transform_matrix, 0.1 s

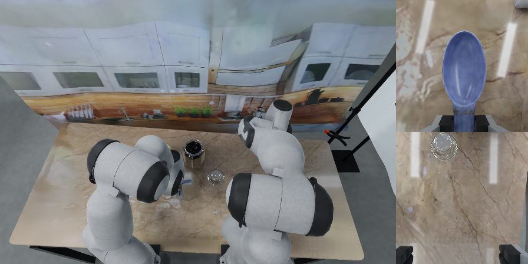R 441 -341 254, 0 0 -100, 100 2 -1, 78. L 342 69 53, 0 -1 -100, 98 22 0, 17. Camera -117 -39 1191, 56 0 -83, 0 -100 0
right matrix: -0.025 1.000 -0.005 0.441 1.000 0.025 -0.004 -0.341 -0.004 -0.005 -1.000 0.254; gripper: 0.078
left matrix: -0.221 0.975 0.003 0.342 0.975 0.221 -0.011 0.069 -0.011 0.000 -1.000 0.053; gripper: 0.017

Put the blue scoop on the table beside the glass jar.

right matrix: -0.020 1.000 -0.001 0.441 1.000 0.020 -0.004 -0.340 -0.004 -0.001 -1.000 0.255
left matrix: -0.222 0.975 0.002 0.337 0.975 0.222 -0.004 0.070 -0.004 0.001 -1.000 0.059; gripper: 0.012
